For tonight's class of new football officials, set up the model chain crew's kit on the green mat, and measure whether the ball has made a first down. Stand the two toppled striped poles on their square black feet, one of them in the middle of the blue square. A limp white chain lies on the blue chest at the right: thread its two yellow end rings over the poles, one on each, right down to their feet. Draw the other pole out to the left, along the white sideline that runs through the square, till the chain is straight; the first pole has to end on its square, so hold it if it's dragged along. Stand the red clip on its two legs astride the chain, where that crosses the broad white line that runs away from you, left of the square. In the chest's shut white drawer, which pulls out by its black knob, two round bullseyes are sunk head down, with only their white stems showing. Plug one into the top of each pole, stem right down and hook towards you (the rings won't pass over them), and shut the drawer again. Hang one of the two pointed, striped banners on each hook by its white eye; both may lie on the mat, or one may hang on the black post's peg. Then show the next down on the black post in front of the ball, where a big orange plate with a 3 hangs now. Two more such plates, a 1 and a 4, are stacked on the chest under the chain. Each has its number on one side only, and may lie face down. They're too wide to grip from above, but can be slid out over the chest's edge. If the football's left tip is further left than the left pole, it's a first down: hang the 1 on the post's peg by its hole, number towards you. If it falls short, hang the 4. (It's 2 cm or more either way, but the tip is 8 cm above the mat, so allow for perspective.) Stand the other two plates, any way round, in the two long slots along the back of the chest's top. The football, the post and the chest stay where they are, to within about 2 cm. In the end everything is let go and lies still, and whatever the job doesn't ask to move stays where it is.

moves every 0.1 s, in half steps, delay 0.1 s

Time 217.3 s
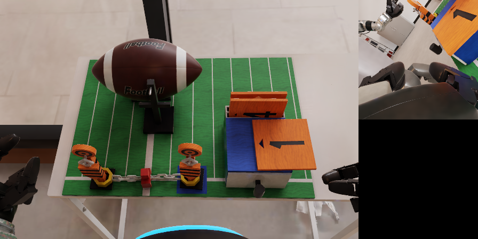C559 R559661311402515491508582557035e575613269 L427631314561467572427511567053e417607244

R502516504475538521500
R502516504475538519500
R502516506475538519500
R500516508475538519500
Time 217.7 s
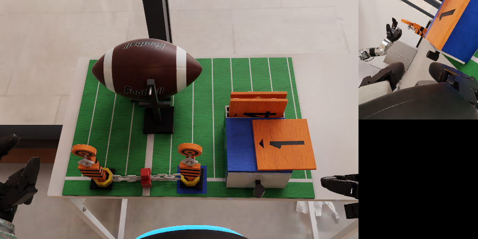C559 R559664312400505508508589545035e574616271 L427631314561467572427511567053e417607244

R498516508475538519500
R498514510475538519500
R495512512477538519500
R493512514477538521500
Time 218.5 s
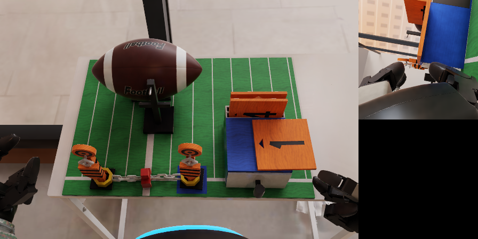C559 R557669316414492551499599515035e571623274 L427631314561467572427511567053e417607244

R497500514489522514500
R497500514489522514500
R497498514491520512500
R499500512494516510500
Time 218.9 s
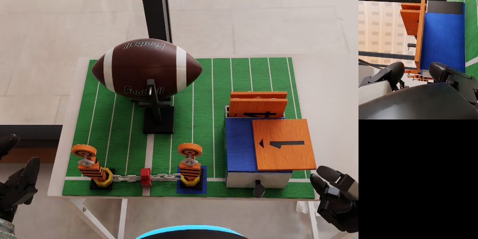C559 R557669318421490560495599510035e570624274 L427631314561467572427511567053e417607244

R498500508496510508500
R500500502498504504500e496510496
Re500508494
hold
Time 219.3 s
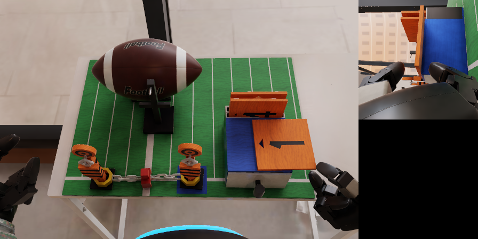C559 R556669319426487566490599508035e569626275 L427631314561467572427511567053e417607244

hold
hold
hold
hold
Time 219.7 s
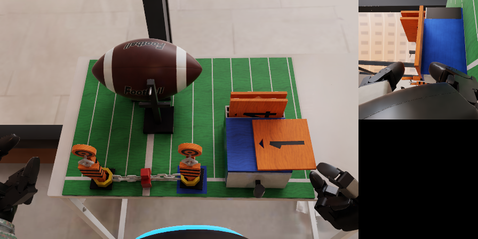C559 R557669319426488566491599507035e569626275 L427631314561467572427511567053e417607244

hold
hold
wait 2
R492498508
R485498515
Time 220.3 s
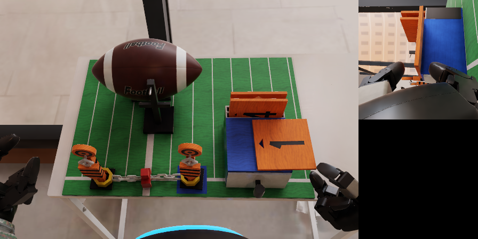C559 R557669319426489566491599507035e569626275 L427631314561467572427511567053e417607244

R481496519
R487494515
R491494512
R491492514
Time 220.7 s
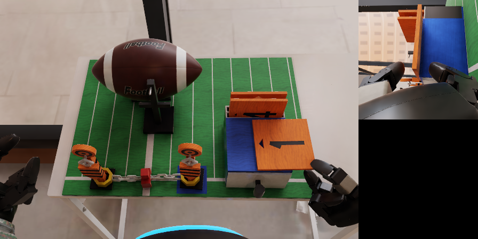C559 R554670321426489566491599507035e568627276 L427631314561467572427511567053e417607244

R487492515
R489494514e494510500
R491494512e494512500
R494496510
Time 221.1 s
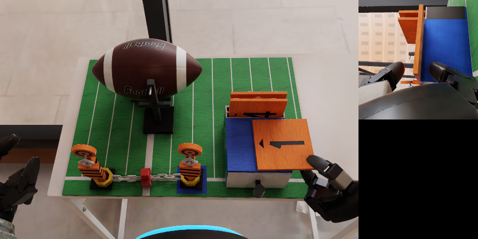C559 R552669323426488566490599507035e567627276 L427631314561467572427511567053e417607244

R500498506
hold
hold
hold
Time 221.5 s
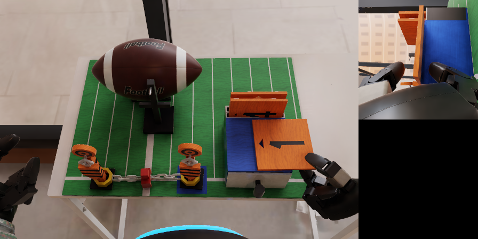C559 R552669324426488567491599507035e567629276 L427631314561467572427511567053e417607244

R498498500500500498463
R500498502500500498463
R498494504502500502475
R500498502502500500493
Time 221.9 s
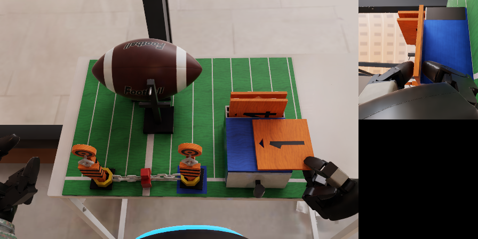C559 R552669324426489567491599507007e567629276 L427631314561467572427511567053e417607244

R502504496
hold
hold
L528512509504514496500
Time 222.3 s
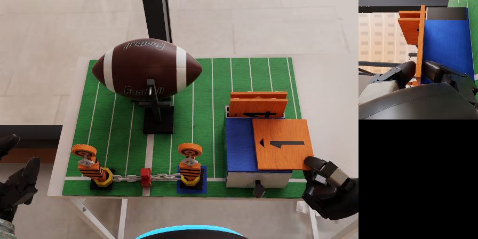C559 R552669324426488566491599507006e567629276 L427631314561467572427511567053e417608244

L553522520510526492500
L551524518508526494500
L558518509502530502496
L568506503502534506500
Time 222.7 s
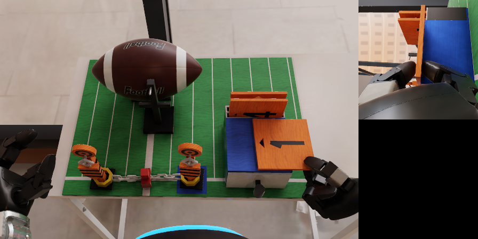C559 R552669324426488566491599508006e567629276 L434634317567461563435510576053e417615245

L562500503502528504500
R514490499500502494498 L566494499500528504500
R526482497501504488498 L572484493500532506500
R528478497501506488498 L570482493500532506500
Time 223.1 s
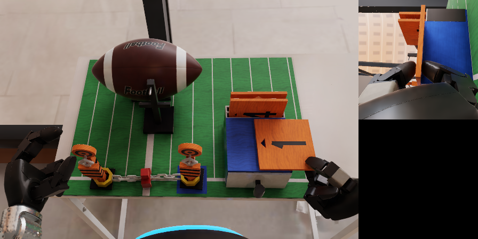C559 R554668324426491567494600507006e568629275 L444633317578463550449507585053e417617246

R514474501510504494498 L574484491500530508493
R506472502518502499498 L580484492500532508493
R506472504522502499498e503518474 L582484492500532508495
R498468506528500503498e499522476 L584488494500530508500
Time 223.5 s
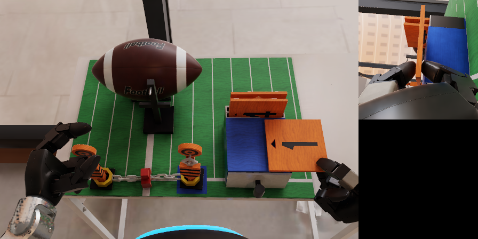C559 R557666322428492569499599511006e571629270 L457630316588467535465504593049e417616249

R496468504532498505498 L586490494500530508500
R494468502534498504498 L588492494502530510500
R484466503536496506498 L586492492500530510500e511534531
R476462503538496508498 L588492492500530510500
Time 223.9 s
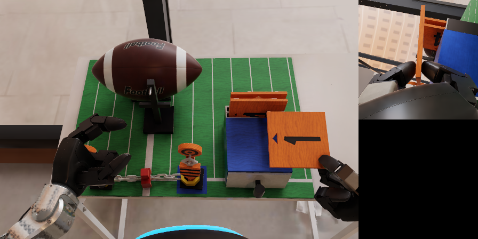C559 R557662322428479566497596527006e571632265 L471628316594471519481502598048e418620253

R478462503536496508498 L578490494500526510500
R468454501540498510498 L564488495502522508500
R460446502543498512498 L552496494498518506500
R446436502549500514498 L534496494500512504500
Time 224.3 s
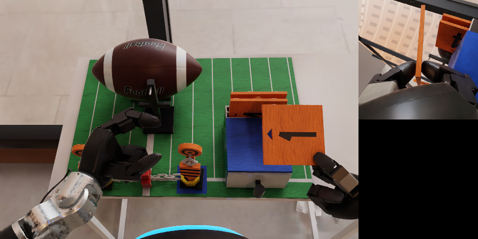C559 R553657322428466560493590543006e571634260 L482626316597475507494502600048e420624259

R444430503553502516498e461552476 L518496495500506502500
R442434501553504514498e451556478 L508496494
R448442500552506510498 L506494496
R452452494550508506498 L506494494
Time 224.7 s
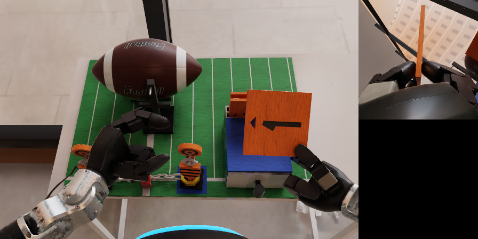C559 R541647322433441546484571568006e564643255 L485627316597477503497503600048e421625261

R450456492550506508498 L506494496
R448460490552506506498 L506494496
R445464487552506506498 L504496498
R443466485550506506498
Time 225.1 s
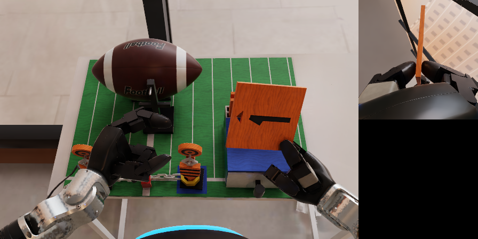C559 R533640321439427530484548586006e556649252 L486626315597476502498502600048e421625262

R443466485550506506498
R443466485548506506498
R447470488544506506498
R456474490536502504498
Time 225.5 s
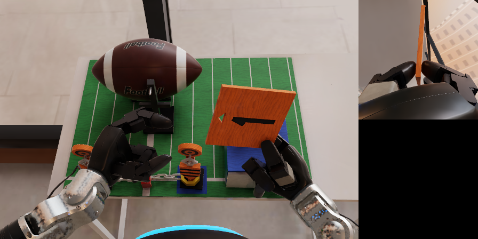C559 R525635319444418512488522597006e548653251 L486626315597476502498502600048e421625262

R462474488530502501498
R466478488526500501498
R468480489522500503498
R472480491520500503498
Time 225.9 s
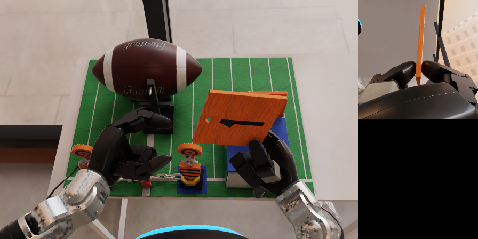C559 R520632318445416500490507599006e543654252 L486626315597476502498502600048e421625262

R474482491518500503498
R480486493514498501498
R480488493512498501498
R478486493512498503498
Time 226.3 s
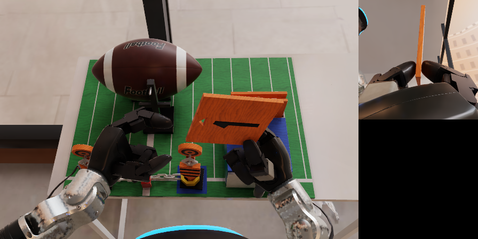C559 R518630318446416494491498600006e541655252 L486626315597476502498502600048e421625262

R476484491514498503498
R480488493510496502498
R484492493508496500498
R486492495
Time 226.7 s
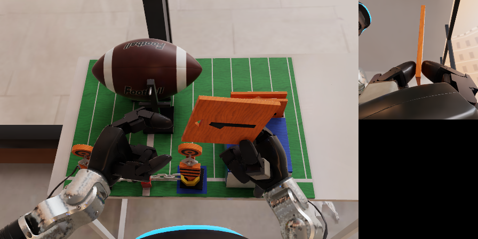C559 R516629317446416490492494599006e540655253 L486626315597476502498502600048e421625262

R488492495
R488492495
R488492495
R490494496
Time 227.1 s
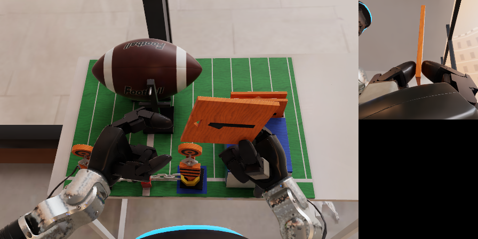C559 R516628317446416490492493599006e540655253 L486626315597476502498502600048e421625262

R494496496
R496498498
hold
hold
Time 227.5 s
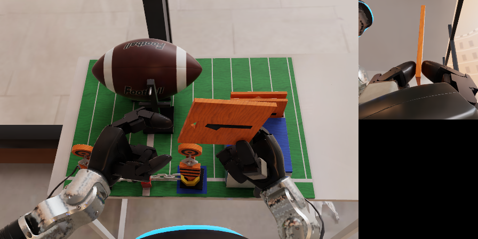C559 R515628317446416488491492599006e539655253 L486626315597476502498502600048e421625262

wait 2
L514496499
L526494497
L522496497
L520498497
L520498499
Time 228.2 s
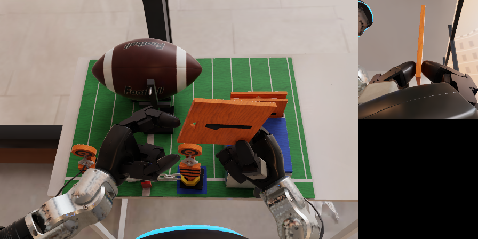C559 R515628317446416488491492599006e539655253 L490625315597476501499501600048e423626264

L524496497
L514500499
L512500499
L512500501
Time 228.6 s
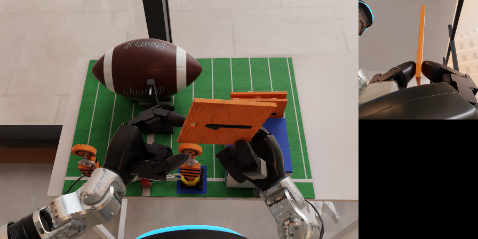C559 R515628316446416488491492599006e539655253 L493624315597476502499502600048e424628266

L516498499
L512500499
L510500498
L510498500
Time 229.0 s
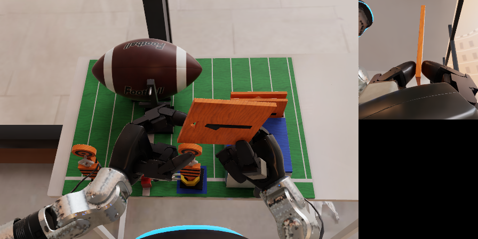C559 R515628316446416488491492599006e539655253 L495624315597476502498502600048e425629268

L508498500
hold
hold
hold
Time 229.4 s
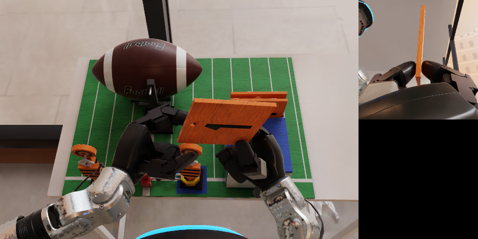C559 R515628316446416488491492599006e539655253 L496623315597477502498502600048e426629269

hold
L500500500500500500460
L500500500500500500460
L500500500500500500465
L500500500500500500482
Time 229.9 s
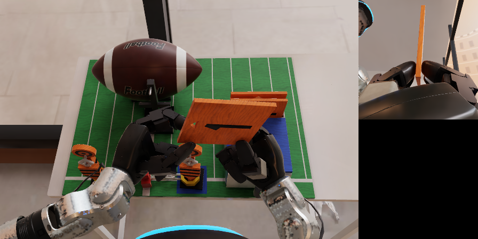C559 R515628316446416488491492599006e539655253 L496623315597477502498502600014e426629269

L500500500500500500494
hold
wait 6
R500500500500500500540
R500500500500500500540
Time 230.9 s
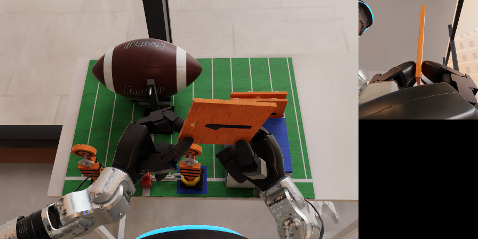C559 R515628316446416488491492599007e539655253 L496624315597477502498502600005e426629269

R500500500500500500534
R500500500498500500523
R500500500498500500515
R500500500498500500511
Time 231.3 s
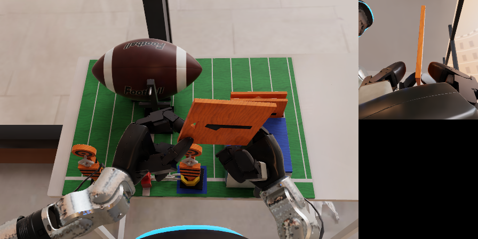C559 R515628317446417488491492599033e539655253 L496624315597477502498502600005e426629269

R500500500500500500508
R502500500500500500506
R502500500500500500505
R500500500500500500505
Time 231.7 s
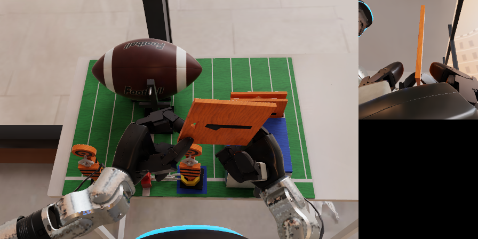C559 R515628317446417488491492599038e539655253 L496624315597477502498502600005e426629269

hold
R512516499
R524532499498502498500
R542538502494512494500
R552534502493522488500
R562522501491530480500 L487512521501502514498
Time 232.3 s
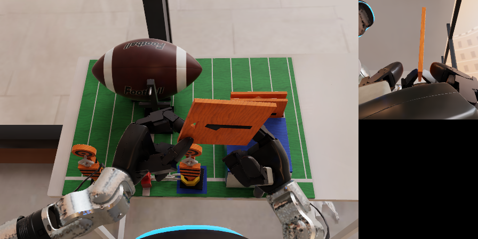C559 R518631316445417489491493599039e541655252 L496624315597477502498502600005e426629269

R566514501489536473500 L474524543501504530498
R570506499489538471500 L461536560500502542498
R570506497489540471500 L455538562498502546498
R570506497489540471500 L453542560496502546498
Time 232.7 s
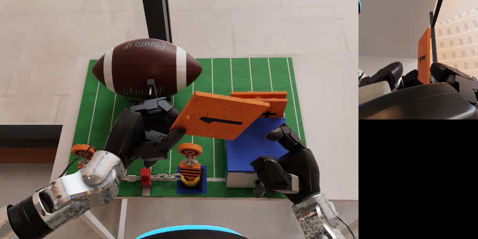C559 R530635316434426508512500599039e545654246 L492626321600493499501500600005e425624271

R570506497487540471500 L449544558496502548498
R572504497487540469500 L449544554496500548498
R574504495487540469500 L448544552496500548498
R574504495487540469500 L448546546496500548498
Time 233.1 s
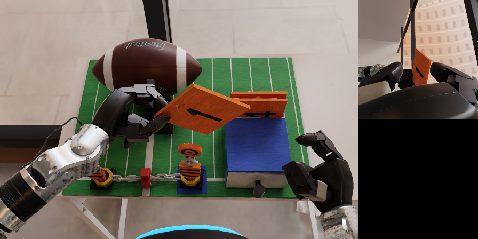C559 R541636315427438529534504594039e549652240 L485632330598519495505501600005e425618275

R574506495487542469500 L446548544496498548498
R572506495487540471500 L446548540496498548498
R570506493487540471500 L444546537496498548498
R558504495489530475500 L444544535496498548498
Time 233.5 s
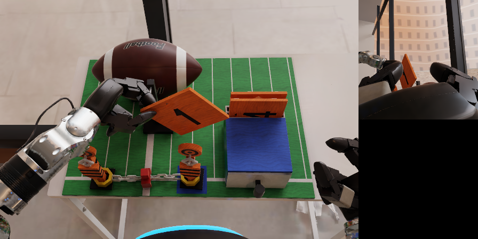C559 R552637314428452549554505584039e551650236 L477640337589545493506505600005e427615278

R546502494493524482500 L444542535496498546498
R528502497495514488500 L459528526497498532498
R518502497496510492500 L463524526499496530498
R512502497498506494500 L469520529499496530498
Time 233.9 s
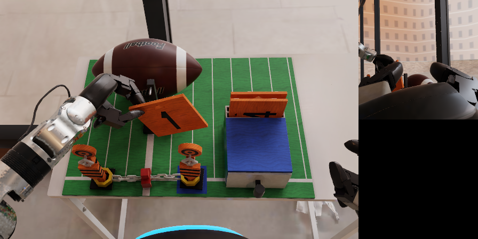C559 R558637314430459559563503577039e552649235 L470646341577563490506508599005e430613282

R512502497498504494500 L469520531499496530498
R512502497498504494500 L471516529499496528498
R512502497498504496500 L471510527501496524498
R510502496 L477506525501496520498
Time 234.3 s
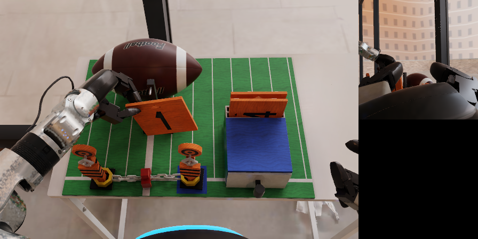C559 R558637313430460559564503577039e552649235 L468650345566574488506511599005e433612285

R506502498 L479504523501494518498
L483502519501496516498
L483502519501496516498
L481502521501494516498
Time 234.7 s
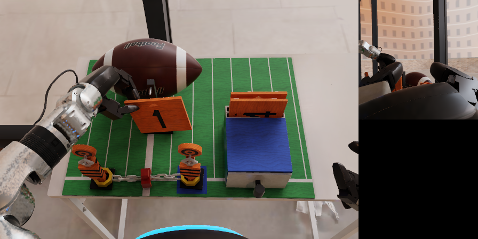C559 R559637313431461560565503576039e552648234 L466651347559580488505511599005e435612287

L483498517501494512498
L485496513502494508498
L488494507502496506498
L490492508504496504498
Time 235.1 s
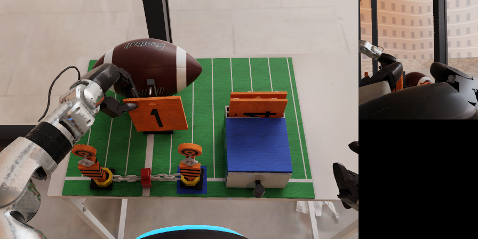C559 R559637313431461560565502576039e552648234 L465652349555582488503512599005e437611289

L490492508
L488492507504496502498
L490494506
L494496504
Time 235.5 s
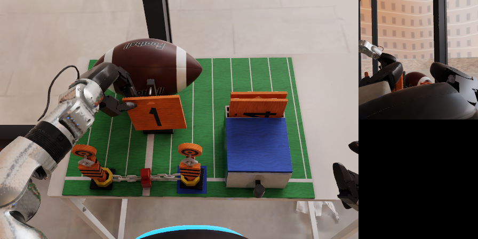C559 R559637313431461560565502576039e552648234 L465652349555583489502511599005e437611289

L498498504
L500498502
hold
hold
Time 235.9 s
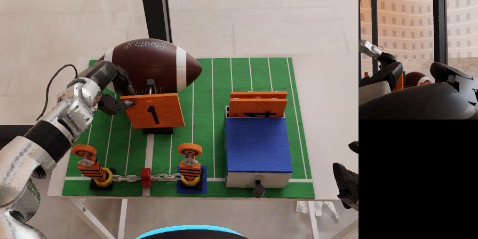C559 R559637313431461560565502576039e552648234 L464651350554583490501511599005e437611289

hold
L500500502494500502498
L498502504490500502498
L496504508488500501498
L494506510490500500498
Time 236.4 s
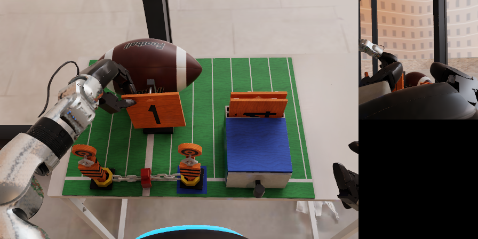C559 R559637313431461560565502576039e552648234 L464651350554583488502514599005e439611290

L497506514
L497506514
L497504512
L497504512
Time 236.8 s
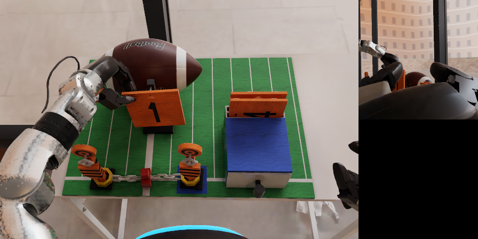C559 R559637313431461560565502576039e552648234 L464652353555582485502517599005e442611292

L499504514
L499504514
L495504514
L495506514
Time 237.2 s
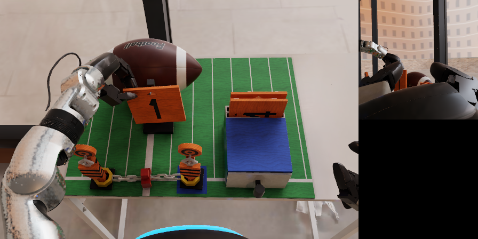C559 R559637313431461560565502576039e552648234 L464652355555582485502517599005e446612293

L498506510
L496504508
L496504504
L498502502
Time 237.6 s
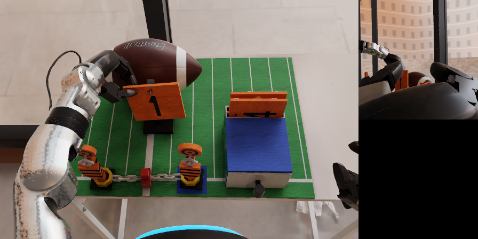C559 R559637313431461560565502576039e552648234 L464653357555582485502516599005e449613295

hold
hold
hold
L500502500500500502531
L500502500500500502531
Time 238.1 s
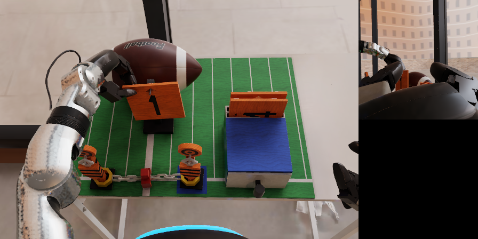C559 R559637313431461560565502576039e552648234 L464653357555582485502517599006e450613295

L500502500500500502525
L500502500500500502517
L500502500500500500512
L500500500500500500509
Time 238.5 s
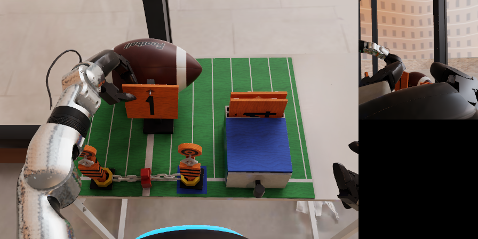C559 R559637313431461560565502576039e552648234 L464653357554583485502517599023e450613295

L500500500500500500507
L500500500500500500506
L500500500500500500505
L500500500500500500505
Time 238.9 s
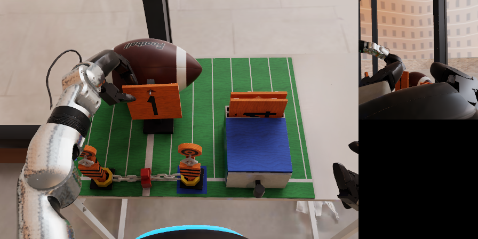C559 R559637313431461560565502576039e552648234 L464653357554583485502517599026e450613295

L486480501500500498505
L472462505500498498505
L458456502504494490505
L454466496507490484505
